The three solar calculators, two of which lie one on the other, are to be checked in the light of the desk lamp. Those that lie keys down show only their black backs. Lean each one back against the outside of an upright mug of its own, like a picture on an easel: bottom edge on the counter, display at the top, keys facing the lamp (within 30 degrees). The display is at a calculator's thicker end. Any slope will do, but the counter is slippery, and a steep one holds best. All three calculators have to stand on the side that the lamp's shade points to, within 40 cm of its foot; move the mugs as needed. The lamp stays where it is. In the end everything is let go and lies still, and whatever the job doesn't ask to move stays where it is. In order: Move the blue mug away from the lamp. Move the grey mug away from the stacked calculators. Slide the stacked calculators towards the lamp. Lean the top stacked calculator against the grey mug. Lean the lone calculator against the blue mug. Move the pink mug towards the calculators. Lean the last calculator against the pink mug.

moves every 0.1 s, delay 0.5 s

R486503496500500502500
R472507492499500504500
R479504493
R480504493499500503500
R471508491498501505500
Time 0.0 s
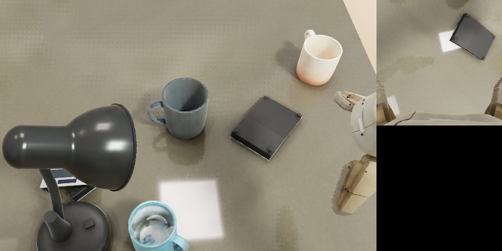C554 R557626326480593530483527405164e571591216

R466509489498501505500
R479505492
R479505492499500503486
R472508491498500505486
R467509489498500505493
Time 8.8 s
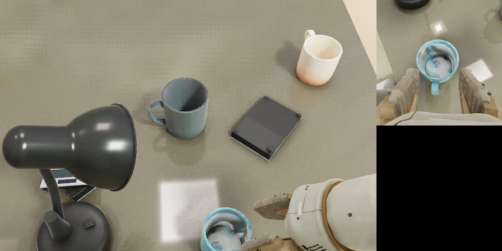C554 R524640301447581524461501408064e562589191

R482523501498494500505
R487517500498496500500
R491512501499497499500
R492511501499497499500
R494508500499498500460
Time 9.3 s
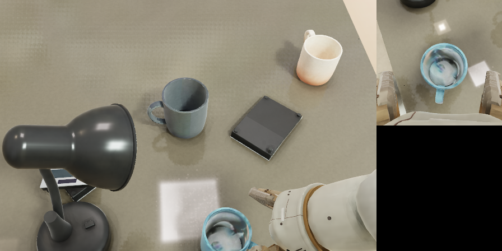C554 R519645300446582521466501406130e562589192

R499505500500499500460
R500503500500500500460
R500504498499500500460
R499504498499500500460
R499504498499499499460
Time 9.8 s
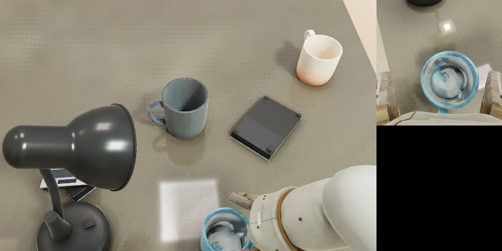C554 R514651301445582516472500404125e564589196

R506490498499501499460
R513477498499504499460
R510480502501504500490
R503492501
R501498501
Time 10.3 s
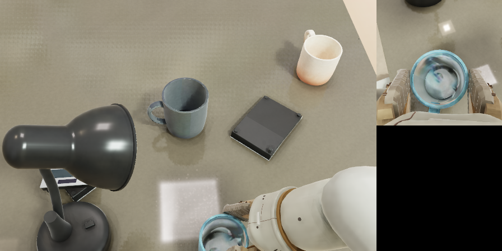C554 R514651301445582517471501404083e564589196

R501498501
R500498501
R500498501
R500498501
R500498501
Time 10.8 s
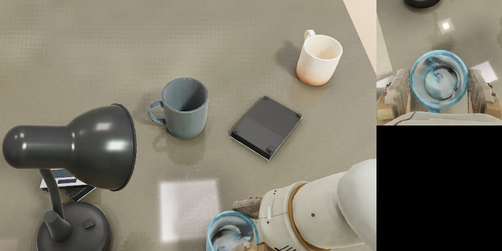C554 R517646300446582517469499405083e563589195

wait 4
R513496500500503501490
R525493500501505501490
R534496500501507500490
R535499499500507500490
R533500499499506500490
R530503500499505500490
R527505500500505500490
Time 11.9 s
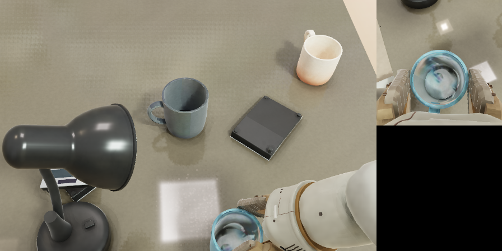C554 R520644301446582520466500406083e563589194

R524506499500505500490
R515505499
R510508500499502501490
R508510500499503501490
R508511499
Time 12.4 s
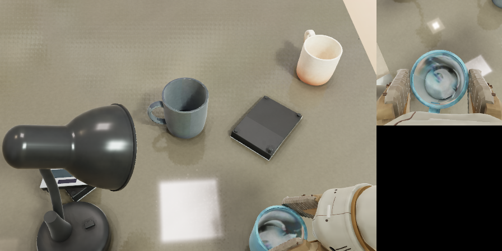C554 R536644301449582526456501410083e563589190

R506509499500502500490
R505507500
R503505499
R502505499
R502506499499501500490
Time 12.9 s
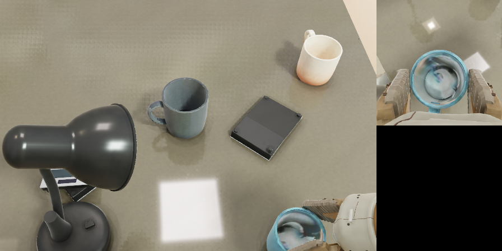C554 R543646302450582529450500413083e563589189

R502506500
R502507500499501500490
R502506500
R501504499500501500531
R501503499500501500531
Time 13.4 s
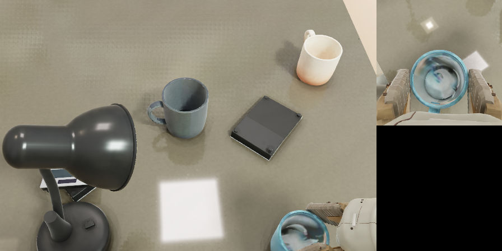C554 R545649302451582530449501414083e563589188

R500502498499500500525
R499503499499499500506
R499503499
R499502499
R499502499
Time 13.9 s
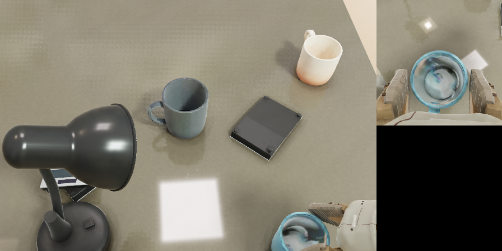C554 R546650302451582531447501415098e563589188

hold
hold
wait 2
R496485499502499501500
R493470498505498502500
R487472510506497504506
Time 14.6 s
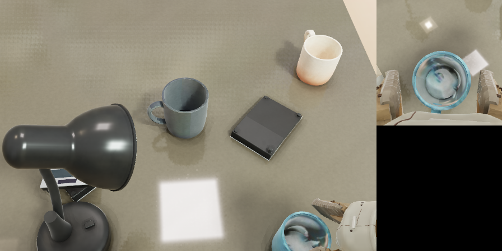C554 R546651302451582531447501415113e563589188

R483483522504497505506
R479489528503496505500
R485493519502497503500
R487497521501498503511
R486499528502497504511
R483501533502496505506
R489501523501498503500
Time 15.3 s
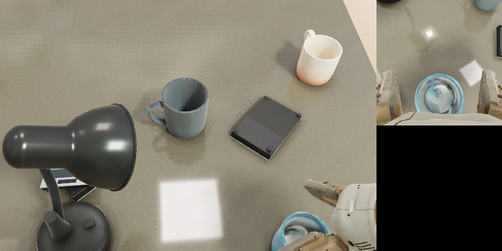C554 R539641307445577533452503412118e564589191

R488501523501498503511
R486501529501498504510
R483503533501497504505
R489502523501498503500
R489502523500498503510
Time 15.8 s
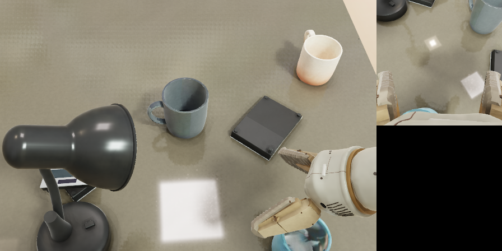C554 R531640319438572532457502410128e570591203

R487502529501498503510
R484505533501498503505
R490503523
R489503523500499502500
R487503529501499503500
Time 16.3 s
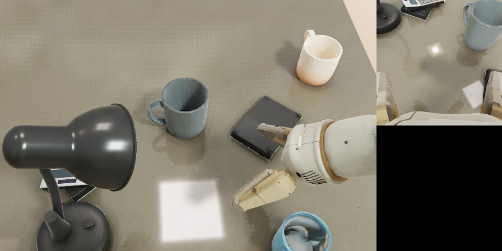C554 R524641331433568530461502408140e574593217

R484505531501498504500
R490504523
R492504519500499501500
R492502518501499501500
R492503516
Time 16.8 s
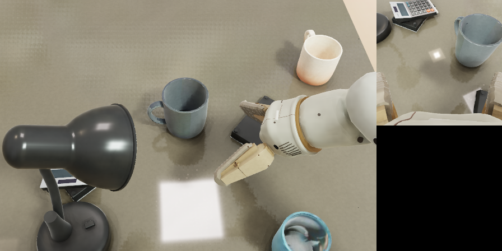C554 R516642344429565528464501407147e576597231

R494502514500500501500
R495501511
R497501509500500501500
R498500508
R499501507
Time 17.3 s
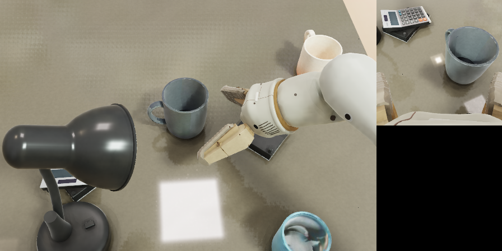C554 R509644355426562526467501405147e576600243

R499500506
R499500506501500501500
R499500506
R498500505
R499499504
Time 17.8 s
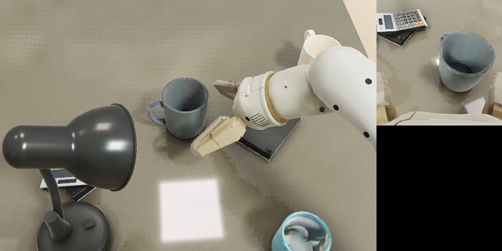C554 R506645359425561525468500405147e575602248

R500499502
R502499502
R502499501
R502499501
R501499501
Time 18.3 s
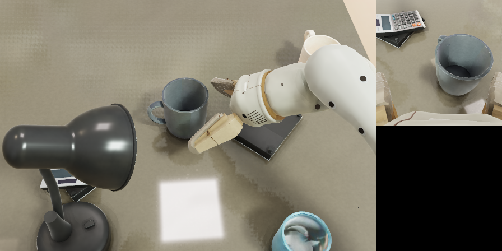C554 R505645361424560525469501405147e575603251

R501499501
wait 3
R493500512500500501500
R486502523501499502500
R478507523500497502500
R479508519500497502500
R486506511
R491506506
R490505504
R492504502499499500460
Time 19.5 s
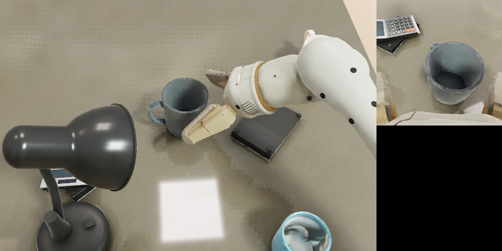C554 R502645367423558526469501405147e574604256

R496503500499499500460
R499502500500500500460
R498503499499499500460
R498503498499499500460
R498503499499499500460
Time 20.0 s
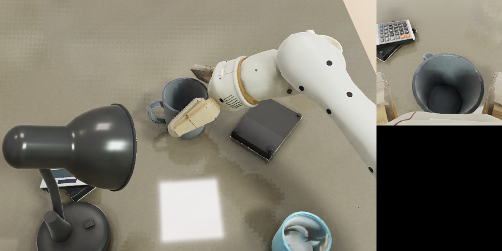C554 R495647371422557524471501404140e572607263

R498497501500501500460
R498491502500503500490
R499483507500506500490
R500476512501508500490
R499479509502505501490
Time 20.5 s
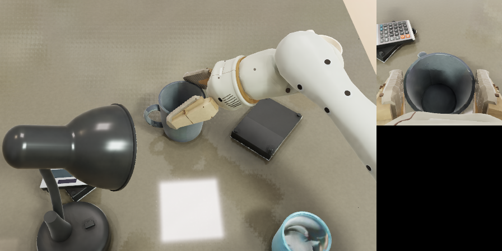C554 R495647372422557524471501404102e571607263

R499487503
R500492501
R500492501
R500492501
R500494501
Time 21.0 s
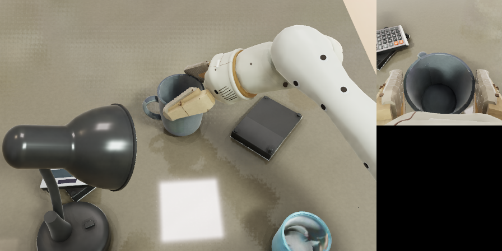C554 R495643375424558529463499407102e570605263

R500497500
hold
hold
hold
hold
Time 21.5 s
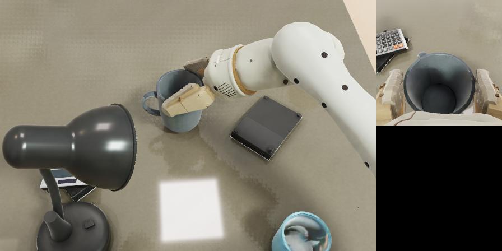C554 R494641375424557530463500407102e569605263

R500500514500506499490
R500500528500512499490
R499502533501514499490
R499503529501513499490
R499503523500511499490
R499502513500506500490
R499505509501505499490
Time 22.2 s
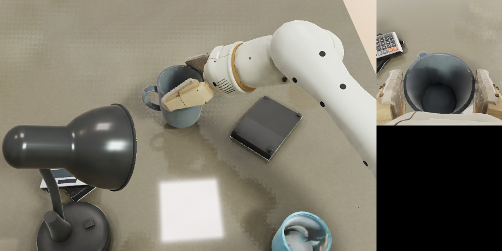C554 R495641379426557536456500410102e568604263

R501509510500507499490
R500509508500506499490
R500507507501505500490
R500505506501504500490
R500503503
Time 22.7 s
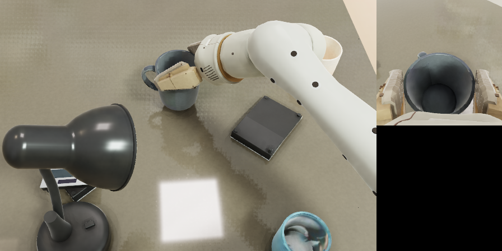C554 R494642391435557549440500420102e564603266

R500503502500502499490
R501504503500503499490
R500504502500503499490
R501504502
R501505502501502499490
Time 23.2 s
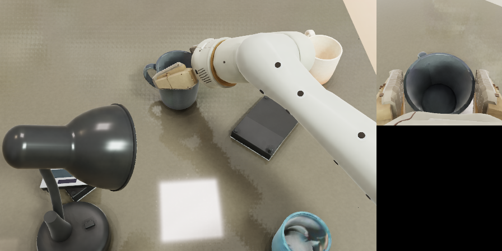C554 R494646395440557556432500426102e562602266

R501504502500502500531
R501504500499500499531
R501504500500500499525
R500505500500500499506
R500505500
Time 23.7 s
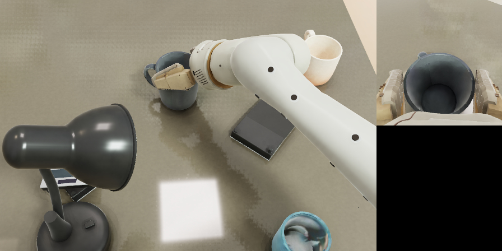C554 R494647396442557558429500430102e561601265

R500505500
R501504500
R501503500
R501503500
R501502500
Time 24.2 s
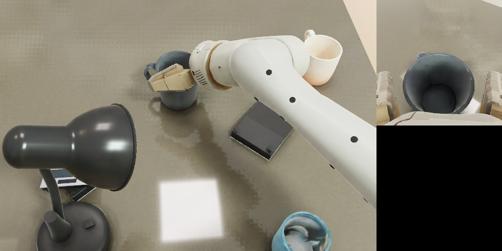C554 R494647396443557559428501430132e561600265

hold
hold
hold
R507492495499495498500
R513484489499489496500
R504477489501487496500
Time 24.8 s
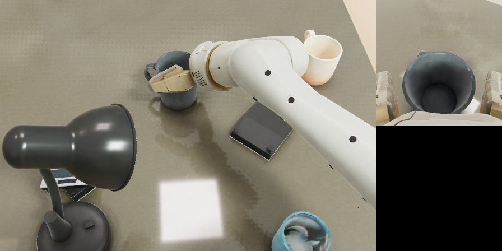C554 R494648396443557559428501430132e561601265

R492477490502485495500
R478484489502483495506
R470491489502483495506
R465499488501483496510
R463501487501483496507
R477502492501490498500
R477503491500490499507
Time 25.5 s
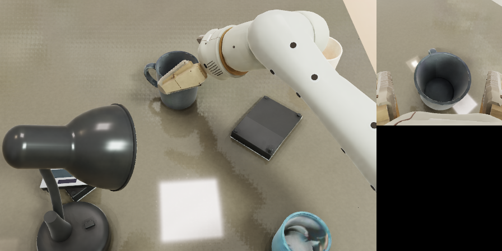C554 R495640390437563546446508416133e562603267

R473506486500486497507
R476505490500490498500
R479507488499490498508
R476511483499485496508
R478509487499489498500
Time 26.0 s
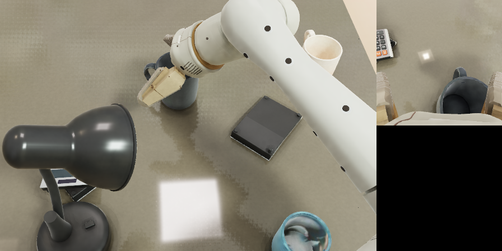C554 R482640384432567531470513405145e557605274

R480510486499490498507
R479513480499486497507
R480510485499489498500
R483511485499489498500
R481514479499485496500
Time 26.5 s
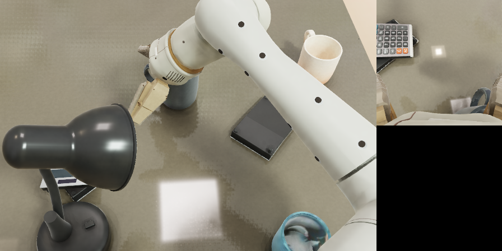C554 R471644377432571515492513401157e553607280

R483511485499490498500
R484510487499491498500
R486512484499489497500
R484512484499489497500
R491506491499494499500
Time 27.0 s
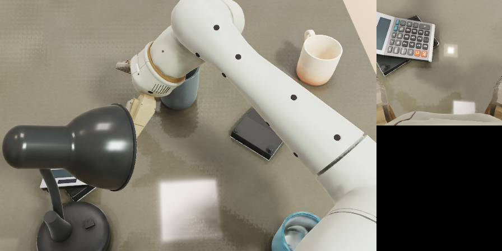C554 R464651368435576500514512402163e549609284

R492506493499495499500
R492506492499494499500
R491506492500494499500
R493504494500495499500
R494504494499496499500
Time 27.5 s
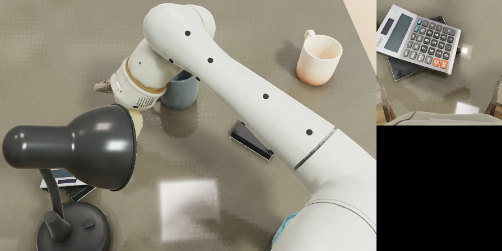C554 R458657361440579487531509405163e544611288

R494503496
R495502496500498500500
R495502496500497500500
R495502496500497500500
R495502496500497500500
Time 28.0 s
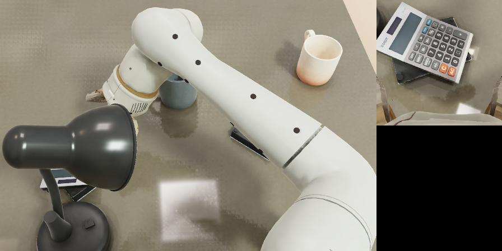C554 R455660358443580481540507408163e542612289

R497500497
R498500499e496496499
R498499499e496496499
R498497499
R498497500
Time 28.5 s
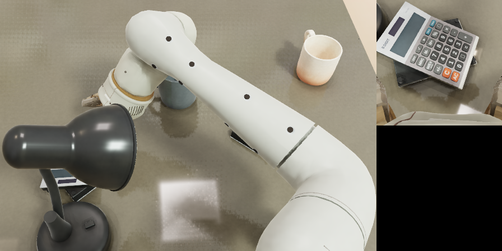C554 R454662356445580479543506410163e541612290

hold
hold
hold
hold
hold
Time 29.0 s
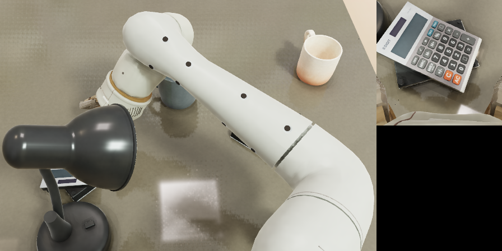C554 R453662355445581478545506411163e540611290

hold
hold
R495506494501497499500
R490513489501493498500
R487515490499491498500
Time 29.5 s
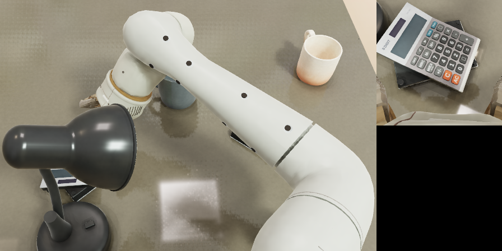C554 R453662356445580478544506411163e539612290

R488515494497492497500
R492511498498496498500
R496507499498497498500
R499506498498496496500
R498505498498497497477
R499503500499499499477
R501502501500500500488e498497499
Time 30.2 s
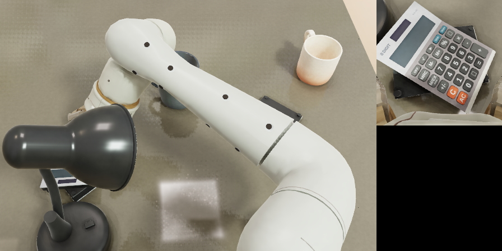C554 R448667352450582471554504416163e535613293

R501503501e498497499
R501503501
R501503500
R501502500500500499506
R501502500
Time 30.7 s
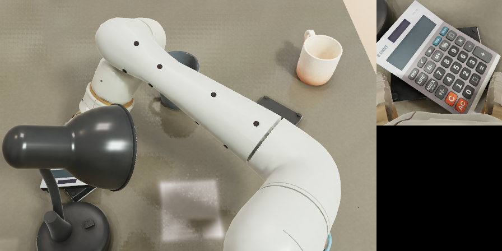C554 R448668351454583468558501418145e532614295

R501502500
R501502500
R501502501
R502501502
R504501502
R506500503
R508500504
R508500504
R506499502e499495496
